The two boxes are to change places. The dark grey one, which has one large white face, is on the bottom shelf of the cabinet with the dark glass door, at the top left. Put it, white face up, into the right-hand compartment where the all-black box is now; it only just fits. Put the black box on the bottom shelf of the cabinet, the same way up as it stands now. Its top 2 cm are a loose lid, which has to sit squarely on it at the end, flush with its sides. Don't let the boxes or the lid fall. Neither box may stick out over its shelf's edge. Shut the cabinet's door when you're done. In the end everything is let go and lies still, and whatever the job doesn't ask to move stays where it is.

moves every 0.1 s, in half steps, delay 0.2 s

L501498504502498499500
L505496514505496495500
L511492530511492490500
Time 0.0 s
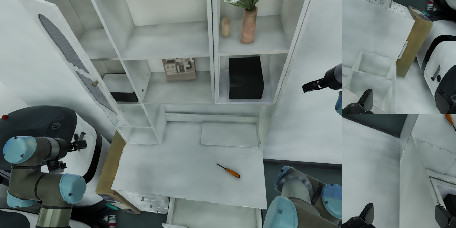C553 R613680396492587550402501482087 L363683353490588547402499480088

L518486544516486485500
L521480557522482479500
L527474566527478474500
L529470573531478468500
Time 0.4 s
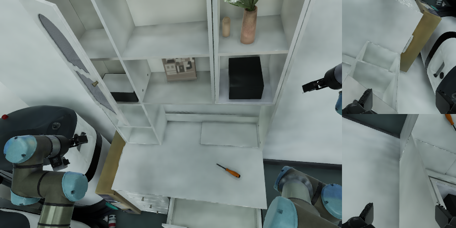C553 R613680396492587550402501482087 L366680360493583555404510473088

L534464577533476465500
L536460577535476459500
L539454576536476455500
L538448569535478451500
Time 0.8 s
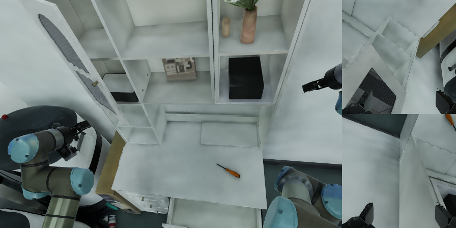C553 R613680396492587550402501482087 L371674374501571571415537464088

L540444564535482449500
L538444555536484447500
L536444546536486447500
L534444535534490447500
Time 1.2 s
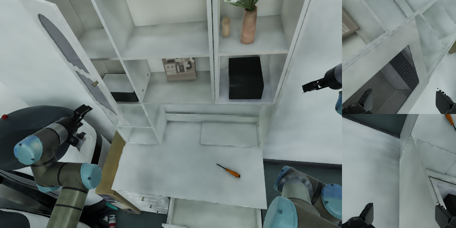C553 R613680396492587550402501482087 L379663386510550586437570467088

L534444527532494448500
L531446518529498450500
L527450509526500453500
L524456502523502456500
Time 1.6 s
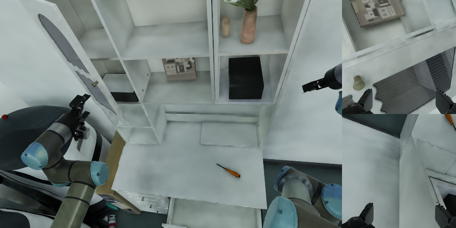C553 R613680396492587550402501482087 L385653392519526595466592482088

L521462497520502462500
L520470495517504467500
L516476494513504474500
L510482494509504482500
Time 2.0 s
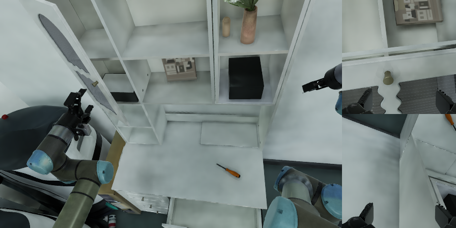C553 R613680396492587550402501482087 L389645392524507597491599495088

L505490495507502489500
L504498499503502495500
hold
hold
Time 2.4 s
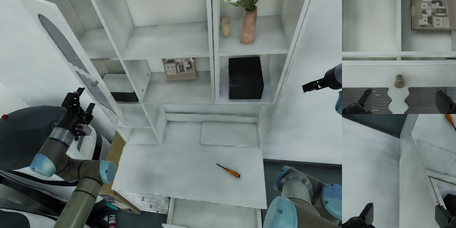C553 R613680396492587550402501482087 L390643391526500597500600500088

hold
hold
L509492531
L531486592
L541488617500498500500
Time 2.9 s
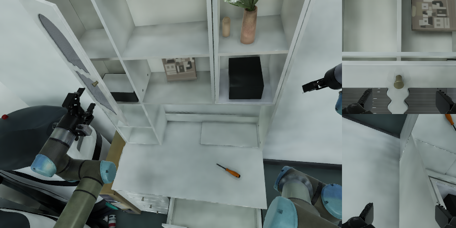C553 R613680396492587550402501482087 L391643392526500596500600500088

L530496578
L509498521
hold
hold
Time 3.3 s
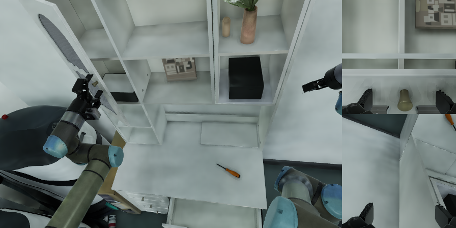C553 R613680396492587550402501482087 L396641407525500597500600500088

hold
L500500500500500500460
L500500500500500500460
L500500500500500500460
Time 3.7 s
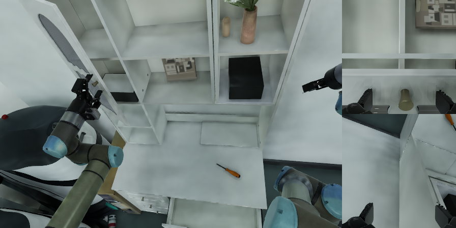C553 R613680396492587550402501482087 L396641407525500597500600500087

L500500500500500500460
L500500500500500500460
L500500500500500500460
L500500500500500500464
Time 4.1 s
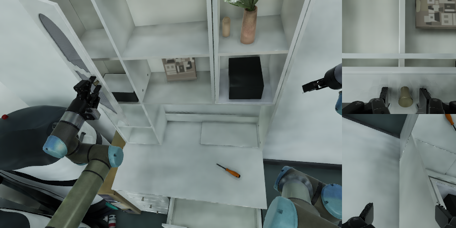C553 R613680396492587550402501482087 L396641407525500597500600500036

L500498500500500500479
L500498500500500500480
L500498500500500500480
hold
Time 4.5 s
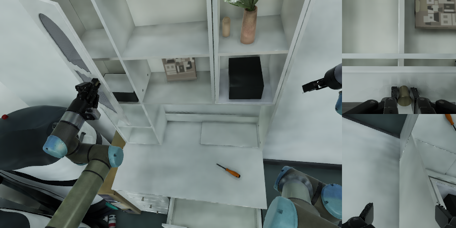C553 R613680396492587550402501482087 L396641407526500597500600500021

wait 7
L492498490
L484498482
L481498479
L483498479502504500490
L481498479
L480498481
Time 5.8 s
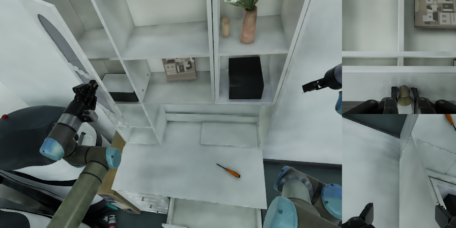C553 R613680396492587550402501482087 L393641404526501597500600500021

L480498481500502500490
L479498478
L480498481
L480498481500502498490
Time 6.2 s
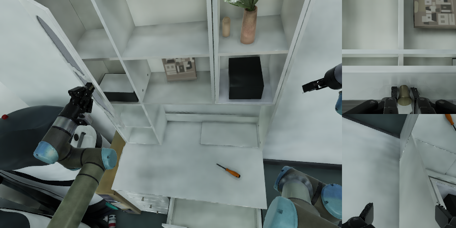C553 R613680396492587550402501482087 L389641400528500596500600500021

L478498480500504498490
L478498480
L480498483
L478498482502504500490
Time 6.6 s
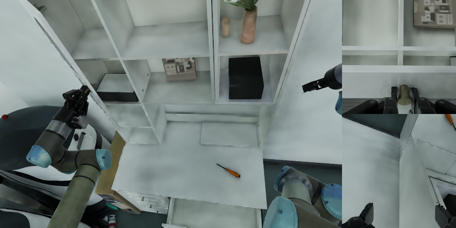C553 R613680396492587550402501482087 L385641397529500596500600499021

L480498483
L479498484
L479498486
L478498488500502500490
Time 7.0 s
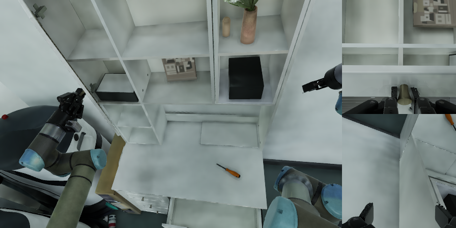C553 R613680396492587550402501482087 L381641395530500595500600500021

L478498490
L474498489500504500490
L474498489
L472498489
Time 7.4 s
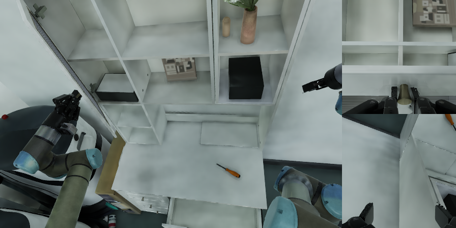C553 R613680396492587550402501482087 L377641392532500595500600500021

L472498489500502500490
L474498489
L473498491
L471498491
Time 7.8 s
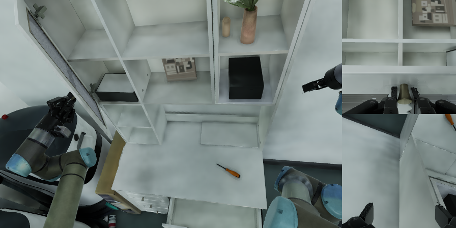C553 R613680396492587550402501482087 L373641390534500594500600500021

L473498493500502500490
L473496493
L471496493
L471498491502500500490
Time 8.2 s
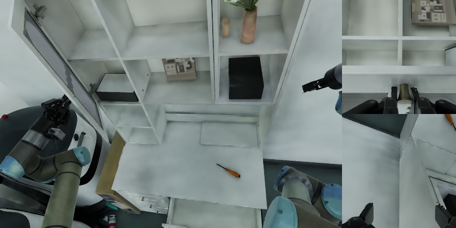C553 R613680396492587550402501482087 L369641389536500593500600499021

L474500489
L472502489502504500490
L476502490
L476500496
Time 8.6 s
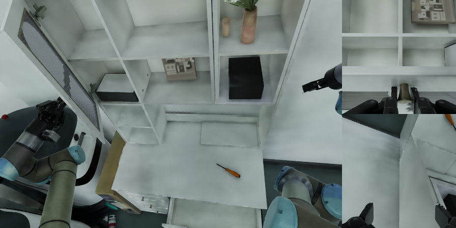C553 R613680396492587550402501482087 L363641387536500593500600500021

L475498502
L471496507498502500490
L500500500
L500500500500500500490
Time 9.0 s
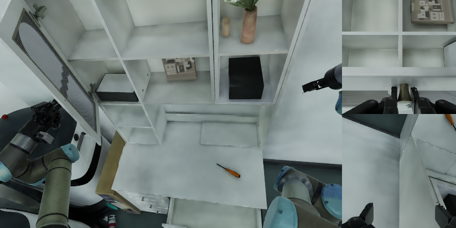C553 R613680396492587550402501482087 L359641387537500593500600500021

L495498511
L496498501
L499498489
L498492501
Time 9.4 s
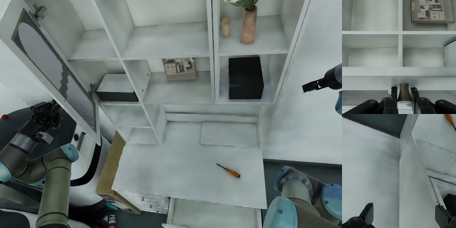C553 R613680396492587550402501482087 L360641386537499593500600501021

L496492499
L498492500
L508492502
L518492502
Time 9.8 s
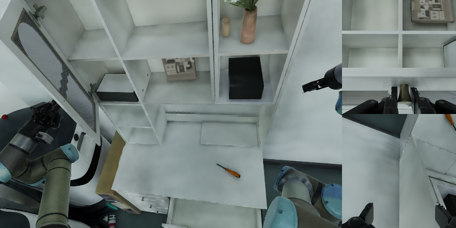C553 R613680396492587550402501482087 L360641386537500593500600501021

L516492492
L516488502
L516488492
L516484500
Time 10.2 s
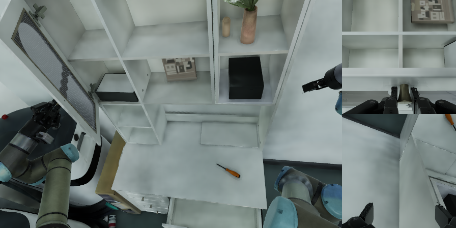C553 R613680396492587550402501482087 L360641386537499593500600501021

L513486499
L515486500
L513484499
L505486497
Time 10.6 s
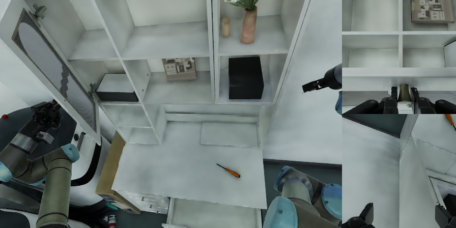C553 R613680396492587550402501482087 L361641387538500593500600500021

L505484497
L503484497
L501484496
L503486497
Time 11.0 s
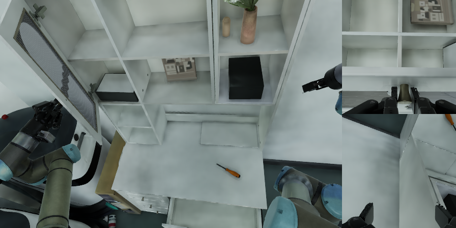C553 R613680396492587550402501482087 L361641387537501593500600499021

L501486496
L503484497
L501486496
L501486496
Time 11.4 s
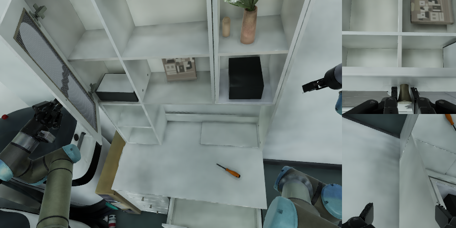C553 R613680396492587550402501482087 L362641387537501593501600499021

L501486496
L500500500500500500490
hold
L500500498
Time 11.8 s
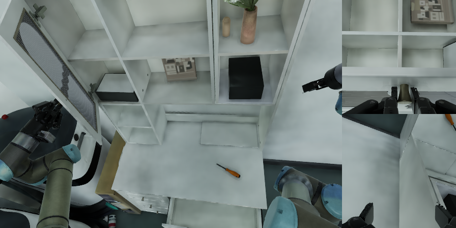C553 R613680396492587550402501482087 L361641387537501593501600499021

L500490500
L501480502
L502472507
L501472494
L501466504
L503466495
L505456497
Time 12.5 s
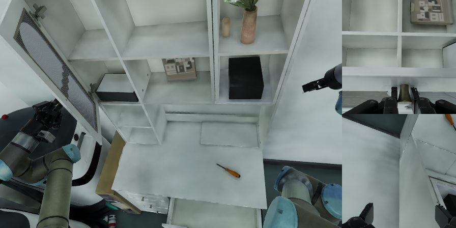C553 R613680396492587550402501482087 L362641387537500593500600499021

L503458497
L505454497
L505454487
L504446491
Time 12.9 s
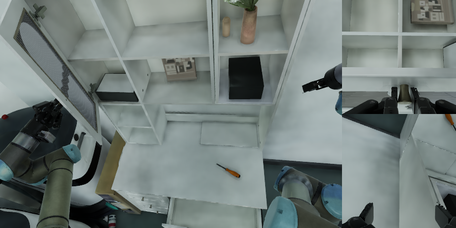C553 R613680396492587550402501482087 L362641387537502593501600498021

L504442491502500500476
L504448484506498501479
L505450487502500500480
L505448487500500500480
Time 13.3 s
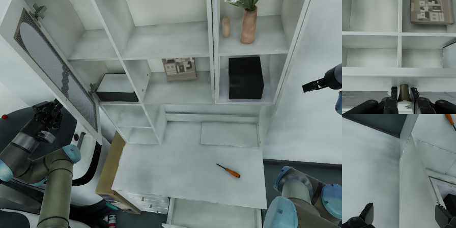C553 R613680396492587550402501482087 L362641387537500593500600499021

L505450489
L505452487
L507448487
L505450487
